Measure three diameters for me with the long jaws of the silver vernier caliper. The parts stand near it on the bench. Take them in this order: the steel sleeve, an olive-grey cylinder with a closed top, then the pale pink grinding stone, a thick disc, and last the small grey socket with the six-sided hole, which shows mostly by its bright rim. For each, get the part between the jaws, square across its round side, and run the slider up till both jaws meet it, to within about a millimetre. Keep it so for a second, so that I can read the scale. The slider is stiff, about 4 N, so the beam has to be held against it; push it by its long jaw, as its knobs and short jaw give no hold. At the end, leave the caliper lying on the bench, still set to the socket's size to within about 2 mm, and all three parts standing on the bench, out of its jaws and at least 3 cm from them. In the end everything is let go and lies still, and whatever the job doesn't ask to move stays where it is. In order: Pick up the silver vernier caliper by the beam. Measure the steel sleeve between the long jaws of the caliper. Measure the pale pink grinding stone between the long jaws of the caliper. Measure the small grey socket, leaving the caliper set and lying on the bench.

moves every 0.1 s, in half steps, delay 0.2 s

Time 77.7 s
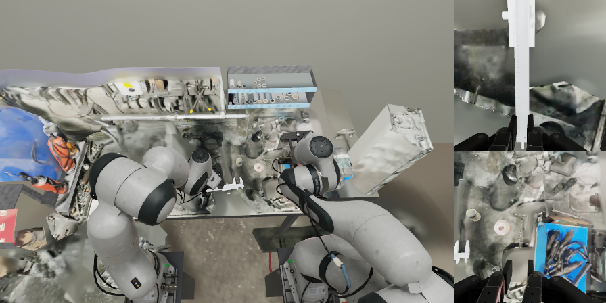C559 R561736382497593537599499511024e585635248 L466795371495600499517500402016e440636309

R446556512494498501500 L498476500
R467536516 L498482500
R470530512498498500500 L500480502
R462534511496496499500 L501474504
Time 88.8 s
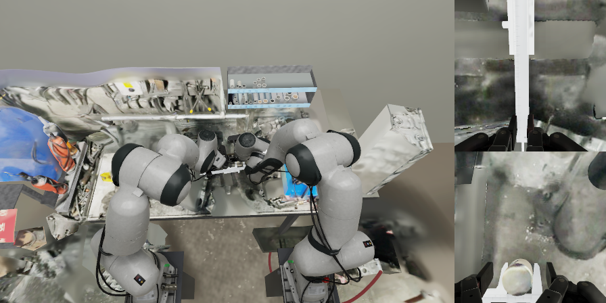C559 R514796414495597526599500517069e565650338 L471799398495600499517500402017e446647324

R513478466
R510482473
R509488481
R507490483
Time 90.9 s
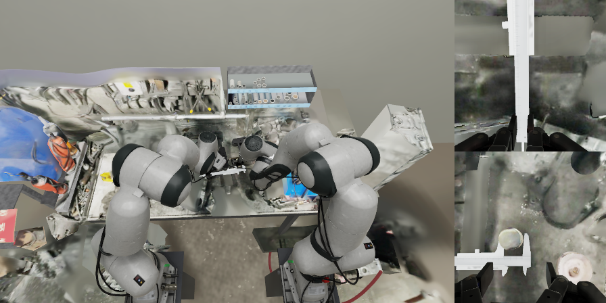C559 R518787405495597525599500517069e569640327 L471801394494600499518500402017e447647323

R500482502 L500474484
R502482500 L500462488
R504478499498500500460 L503448494
R505476497498500500460 L501444496
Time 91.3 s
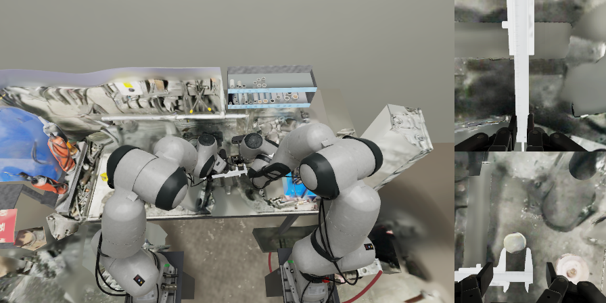C559 R518783406495597525599500517068e570639325 L472794391497600499518500402016e443642318

R516476472500504500460 L510462497500506500490
R530478448502510500468 L518480499500510500490
R539480429502512500478 L528494500500510500490
R525484455502506500488 L520496503500506502490
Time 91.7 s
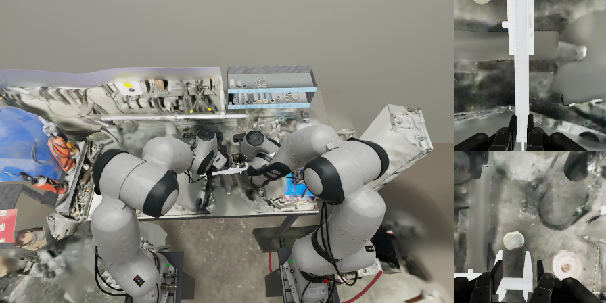C559 R521779401496597525599500514036e571636320 L474787390497600499514500401016e441639314

R529494464500512500500 L527500506500512502490
R538504459500518500500 L540506506500518500490
R553504443502520498500 L554508506500520500490
R534498460504512501500 L536506503500512500490
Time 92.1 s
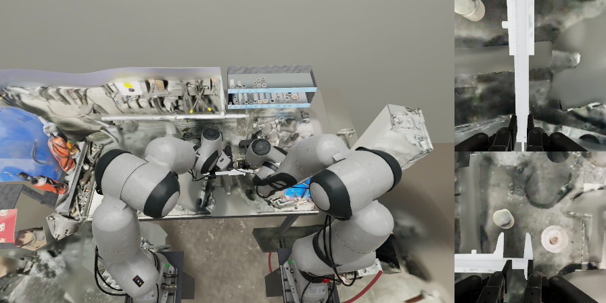C559 R528778392499597525600500504024e572632310 L480786391496600500505500400016e442640315

R530504472504514501500 L529508506500512500490
R531510480502516500500 L532510505498516500490
R536512475502514498500 L540514506498516500490
R527504480502512500500 L534512505500512500490
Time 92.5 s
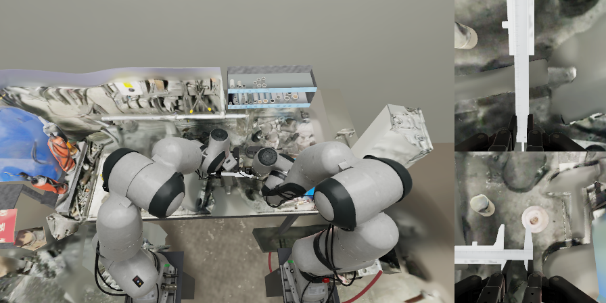C559 R536779385502596527600500493024e573630304 L488787391497600500493500400016e445642316

R516502490502508500500 L517506507500506500490
R511508495502506500500 L512508502500504500490
R508514497 L510512503
R508516497 L510516501500504500490
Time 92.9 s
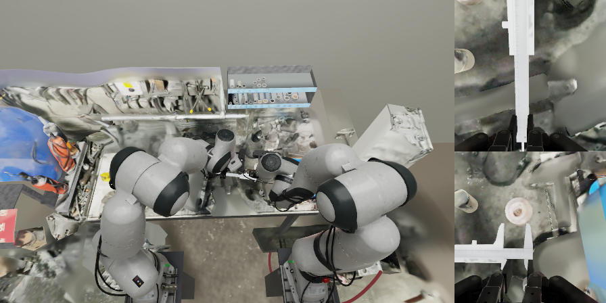C559 R539780382504596528599500487024e574630304 L492789392496600500488500401016e447644318

R506514501500504500500 L510514503
R506512501 L510512501500504500490
R506514499500504500500 L510512503
R504512499 L510510503500504500490
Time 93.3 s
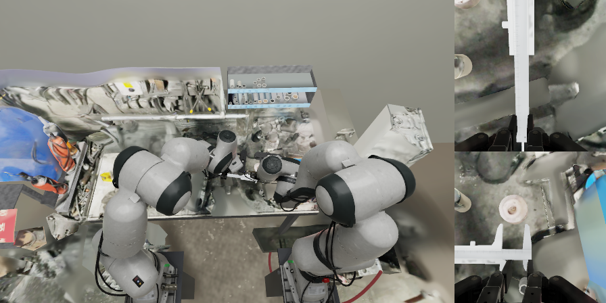C559 R541783381505596528599500484024e575630307 L494791392496600500485500401016e449645319

R502504500 L506506503
L502502500
L500502502
hold
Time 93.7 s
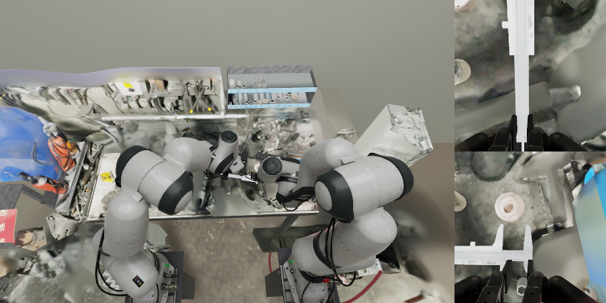C559 R542784381505596528599500484024e575631308 L495792392496600500483500401016e449646320

hold
hold
hold
hold
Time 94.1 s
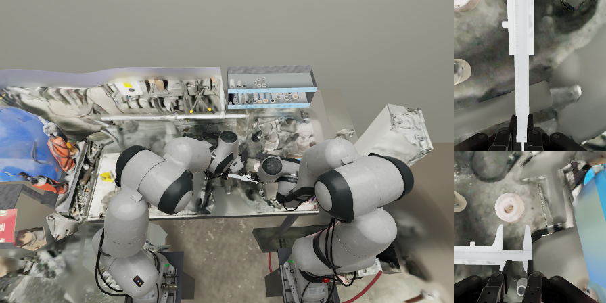C559 R542784381505596528599500484024e575632311 L495792392496600500483500401016e450646320

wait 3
R491508521503498508500 L502508500
R482516540503494519500 L502514500
R477530559504492527500 L502522500
R480532558504494525500 L502522500
R484520540504494517500 L502512500
R486518528505496511500 L502506500
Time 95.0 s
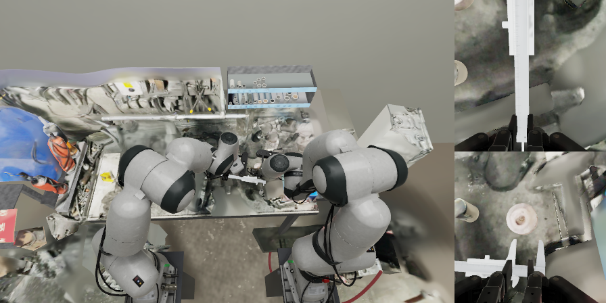C559 R538788391487594531598517488024e578637322 L495797392496600500483500401016e451648322

R487524518502496512500 L502504500
R496536516503498510500
R496538514501498508500
R494534501
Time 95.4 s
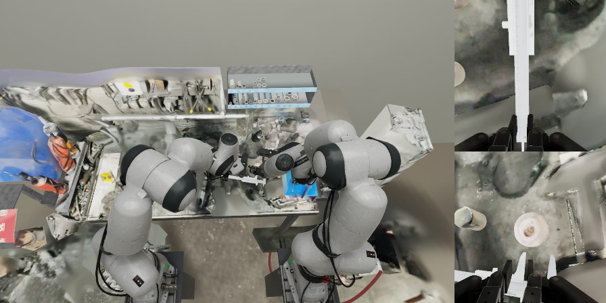C559 R536793394480593532597524491024e583642331 L495797392496600500483500401016e451649322

R492526501
R493514505
R493506505
R481498507
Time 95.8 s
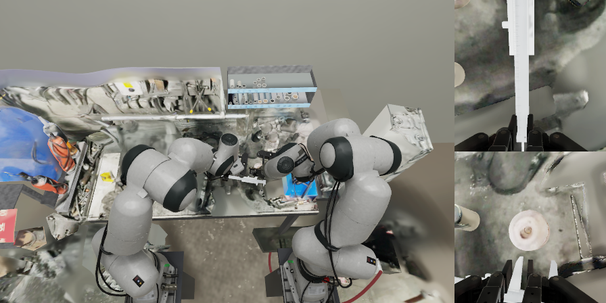C559 R536799394480593532597524491024e588647337 L495797392496600500483500401016e451649322

R471496508
R467498507
R467498507e489504506
R465496507 L504498499
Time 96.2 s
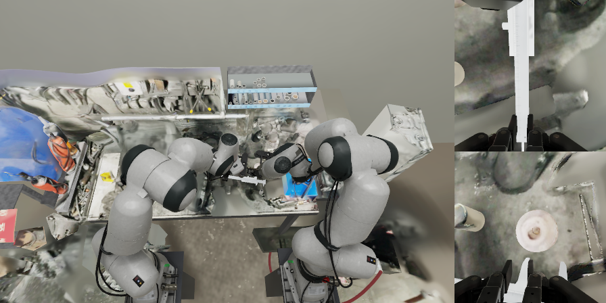C559 R532798395480593532597524491024e587648338 L494798392496600500484500401016e451649322

R469496506 L504500499
R479498505
R487498506
R499490504
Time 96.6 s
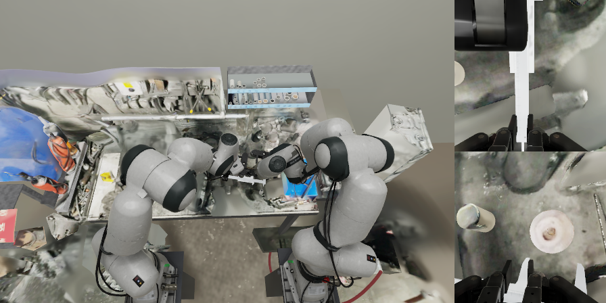C559 R527798395480593532597524491024e585648338 L495797392496600500483500401016e451649322

R508484501500500500500
R508484501
R506486499 L496500501
R507492497498502498500 L495500503
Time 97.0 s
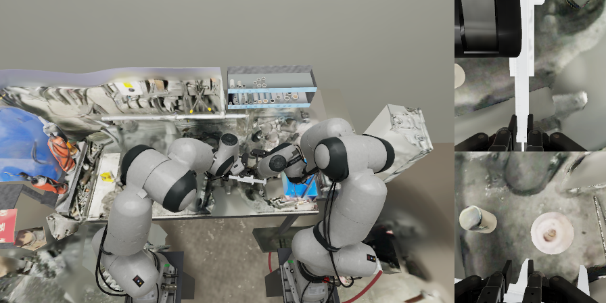C559 R529795395480593532597524491024e584646337 L496797392497600500483500401016e451649322

R512490500e484488486 L495498503
R510486499 L498500502
R508488497500500498500
R510494497
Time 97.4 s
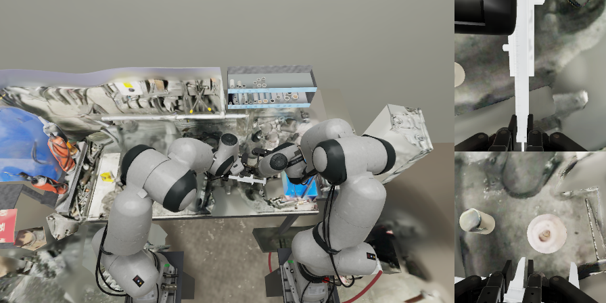C559 R530793395481593532597523490024e582644334 L495797392496600500483500401016e451649322

R505498497
hold
hold
hold
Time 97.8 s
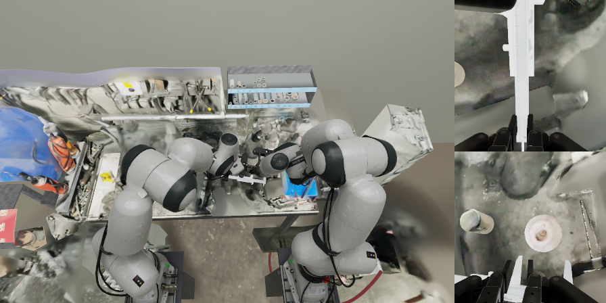C559 R531793395482593532597522490024e581643333 L495797392496600500483500401016e451649322

R512506516499502490540 L500504512
R523508534497506481540 L503508525
R528510542496508475540 L503512535
R534514541494508473540 L505512533
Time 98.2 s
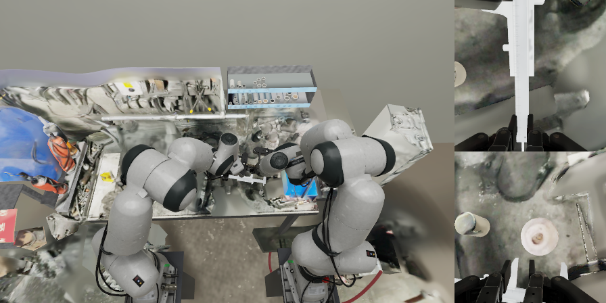C559 R534794399490595531598514487041e578643333 L495798396496600500483500401016e452650324

R537518540495506479540 L508508529
R518518533496504487535 L508504529
R507524519499502494525 L507502521
R501524510500500498516 L504502513
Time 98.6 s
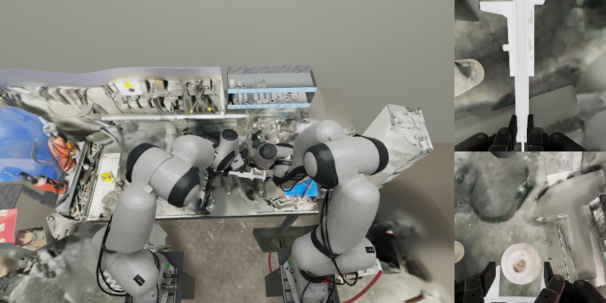C559 R540797406505596529599500483078e575644334 L496800402496600501483500401016e453653327

R499526504500500500507 L504502503
R501528506
R499520508
R497516506
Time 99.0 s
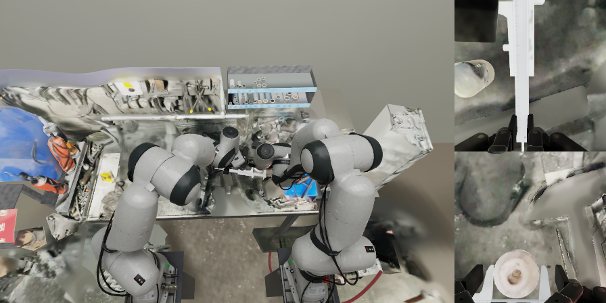C559 R540802407505596528599500483089e575648338 L496800403496600500483500401017e453655328

R502502502502500500477
R502494498502500500477
R500494498500500500480 L500500500500498502490
R502496498500500500490
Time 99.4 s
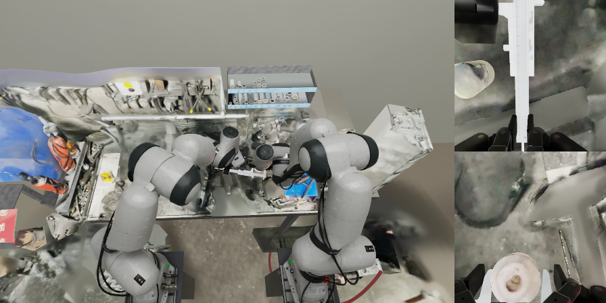C559 R540803407505596529599500483076e574649339 L497800403496600500483500401017e453655328

R500498500500500500491
R500498500500500500491 L500500502502500502490
hold
hold
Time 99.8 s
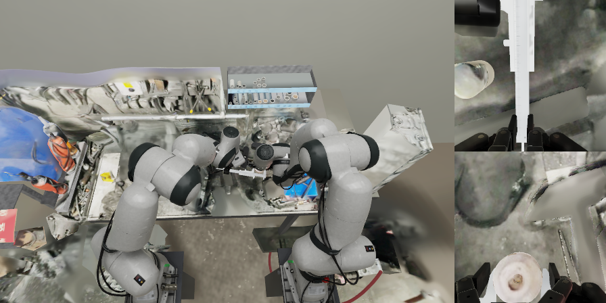C559 R540803407505596529599500483075e574648339 L497800403495600500484499401016e453655328

R500498500500500500515
R500498500500500500515
R500500500500500500514
R502502498500500500505
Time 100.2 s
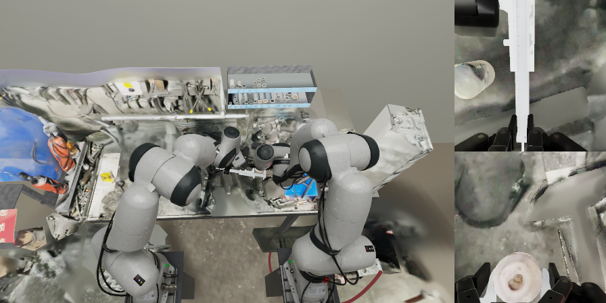C559 R540803407505596529599500483084e574648339 L497800403495600501484500401016e454655328

R500502500
hold
hold
hold
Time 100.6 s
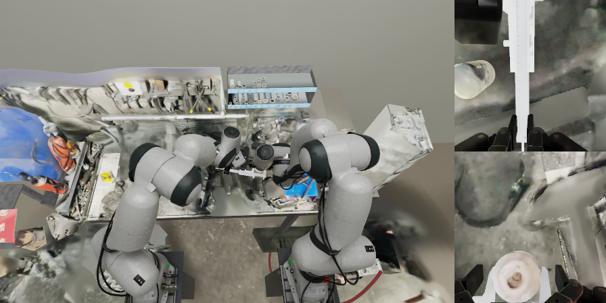C559 R540803407505596529599500483089e575648338 L497800403495600501484500401016e454655328

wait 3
R500496498
R500490498
R500484498
R501478496
R505476482
R508474471
R512476459
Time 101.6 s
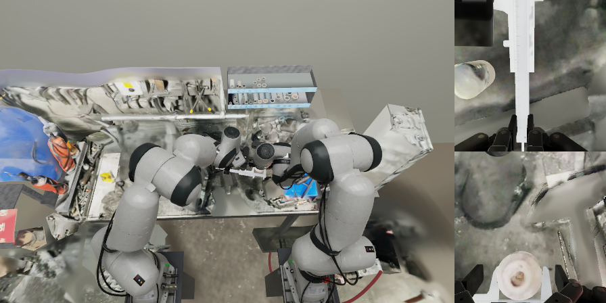C559 R540799407505596529599500483089e575646335 L497800403495600501484500401016e454655328

R512480459
R509484463
R508486471
R507490481
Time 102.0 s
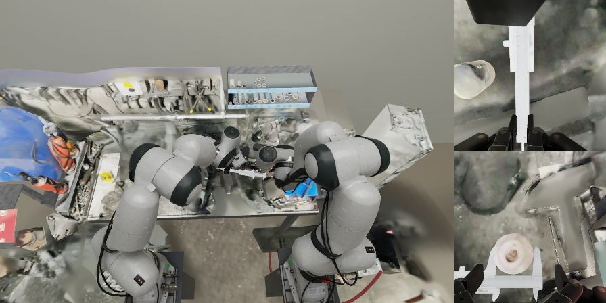C559 R542796399505596529599500483089e576642330 L497800403495600501484500401016e454655328

R505494482
R504494484
R506492485
R506490485
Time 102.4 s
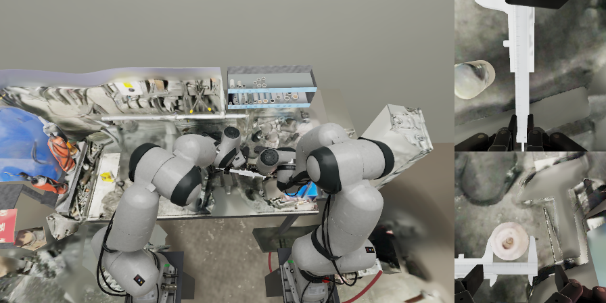C559 R543794396505596529599500483089e576639327 L497800403495600501484500401016e454655328

R506492485
R504494484
R503496490
R503498496
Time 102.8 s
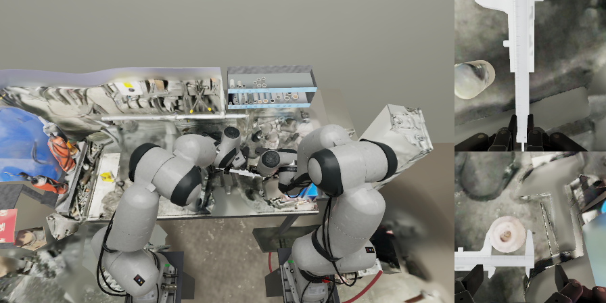C559 R543793393505596529599500483089e576638325 L497800403495600501484500401016e454655328

hold
hold
R502494502 L500492498501500508490
R503490507 L501484496502500514490
R503484508 L503494494501500508490
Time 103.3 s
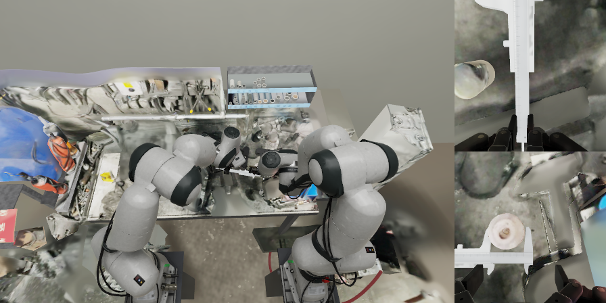C559 R544792393505596529599500483089e576638324 L496799403492600501484500401017e454655327

R503482507 L503512494499500494490
R504480503 L494520489499500490490
R504478503 L495516481499500492490
R502478502 L504502474499500494490
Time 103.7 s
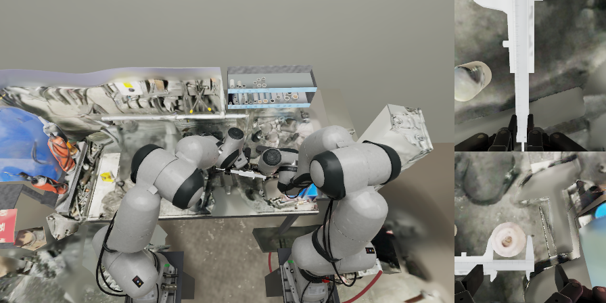C559 R544789395505596529599500483089e577636322 L495800402492600501484500401016e455654326

R501476504 L503496476499500492490
R504476503498498500500 L498482486499500494490
R504476501 L500470486
R501478476498502500500 L506446487501502496490
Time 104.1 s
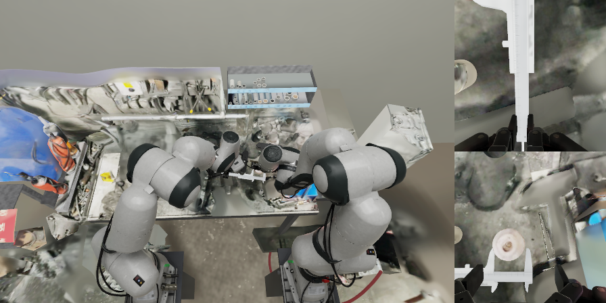C559 R544785396505596529599500483089e577634317 L495800397496600501484500401016e452651325

R496480455496506499500 L506432485500504498490
R496488461 L502454488
R496492457496506499500 L503476490498506500490
R494498443494510501500 L506492489500510500490
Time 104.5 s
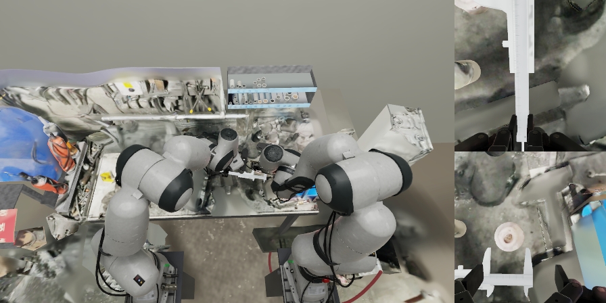C559 R543781390505596527598500481089e576631309 L495789395497600500481500402016e448646321

R491496420492512503500 L506482485500514498490
R491492422490516503500 L505484479500516498490
R492500428486518502500 L504496472500520498490
R491506436486518502500 L506506475500518500490
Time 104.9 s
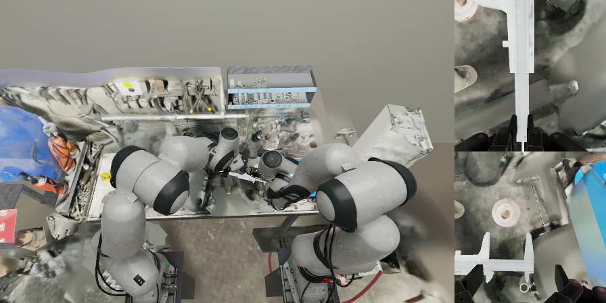C559 R542780378506597522596501472089e574629302 L496786392497600501473500404016e447644318

R493502463493510503500 L508502487500510498490
R498504469495508503500 L505498491500508500490
R498506469493510503500 L504500488500510498490
R495506465492510503500 L504502484500512498490
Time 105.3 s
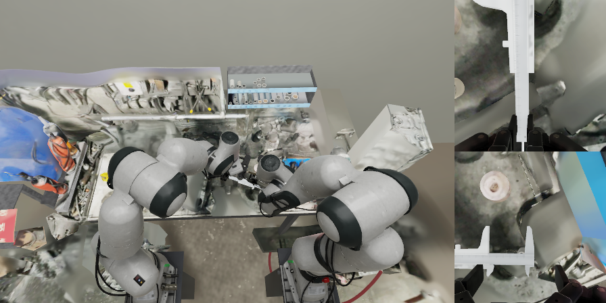C559 R540781369505599515593501463089e572628295 L496787388497600501463500407016e446642317

R494502473494508501500 L506500489500510498490
R499502478496506501500 L503500492500506500490
R499506482496504501500 L505500495500504500490
R500506484498504502500 L503502494500504500490
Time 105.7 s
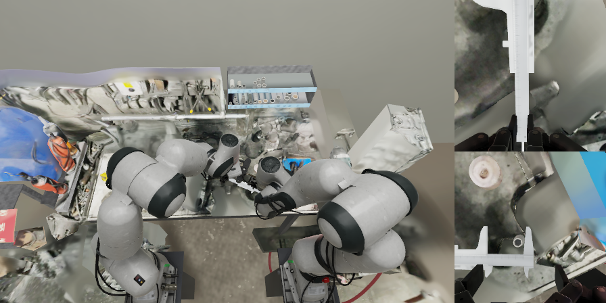C559 R539782363505599510590500457089e571628293 L496788385497600501457499410016e446642316

R500508488498504502500 L503502496
R498510488 L505502497500504498490
R496510487498504502500 L507500497
R497506492 L505500497
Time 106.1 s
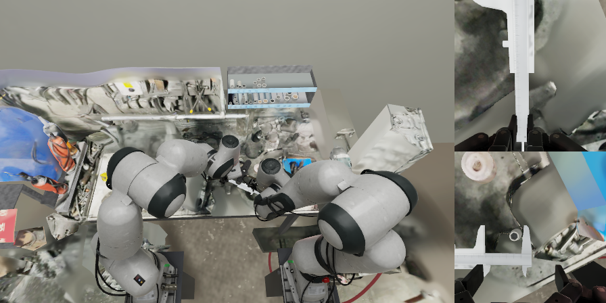C559 R539784360504600508589500454089e571628293 L496789384497600501455499411016e446642316

R501502496
L504498501
L504496501
L504496501
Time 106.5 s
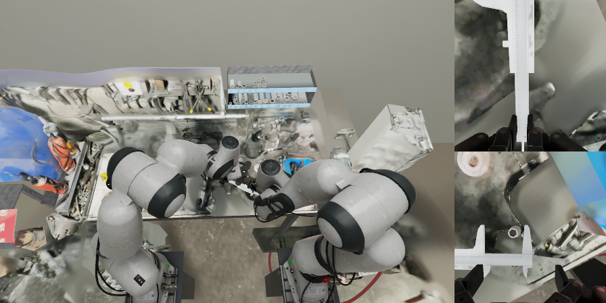C559 R539784360504600508589500454089e571628294 L497789384497600501454500411016e446642316

hold
hold
hold
hold
R499506510 L500512502502502500490
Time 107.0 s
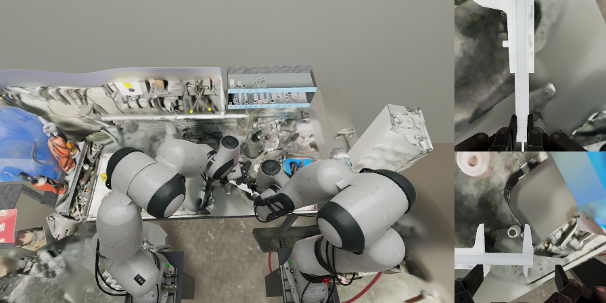C559 R539785360504600508589500454089e571628295 L497789384497600501455500411016e446642317

R499512520 L498524502502502502490
R497522532 L498536502503500505490
R497528536 L497538504
R497530538 L499530504
R499530538 L495524503
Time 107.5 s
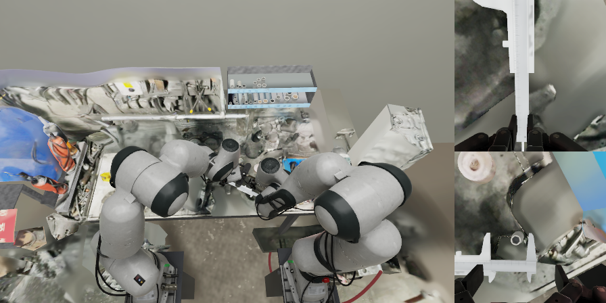C559 R538789365504600508589500454089e572630305 L496795383496600502454500411016e448644319

R499530536 L495518505
R499530534500498498500 L497514506
R498528526 L499510506
R499528520 L499508504
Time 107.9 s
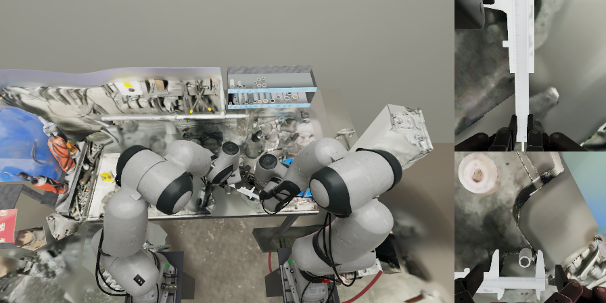C559 R538795372504600508589500454089e572634316 L496799384496600502454500411016e449646321

R502528512 L497506504
R503528508 L497506504
R503528508 L497504504
R501526506 L499502504
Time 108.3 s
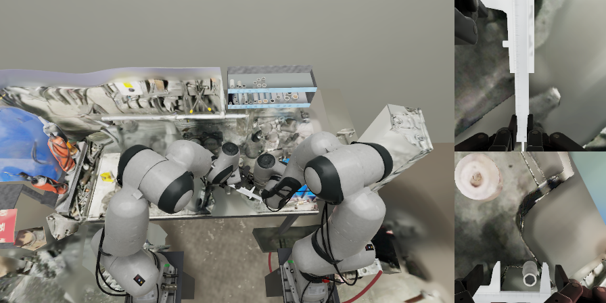C559 R538800374504600507589500455089e571638323 L495800384496600502454500411016e450647321

R501520506
R501514504
R504508503
R506504499
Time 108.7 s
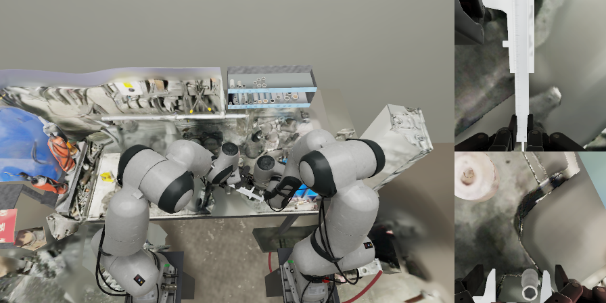C559 R538804374504600508589500455089e570640327 L495800384496600502454500411016e450647321

R508498497500500500488
R511492495500500500488
R511490495500500500479
R518492490498502500488 L494500501
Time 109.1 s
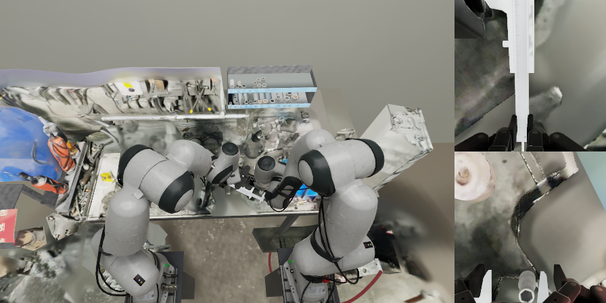C559 R539803374503600508589501455077e571640327 L496800384496600503454500411016e450647321

R515492492500500500477 L492500501
R518494490500500498487 L496500499
R513494494500500498468
R511496495498502498477
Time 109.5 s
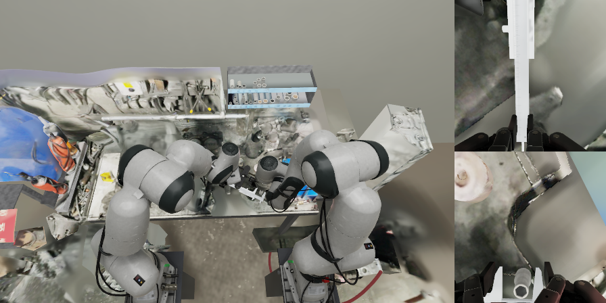C559 R540802373503600508589501455055e572639325 L496800384496600502454500411016e450647321

R508496499498500498480
R506498499500500498487
R504500499500500500491 L504498499
R504500501500500500491
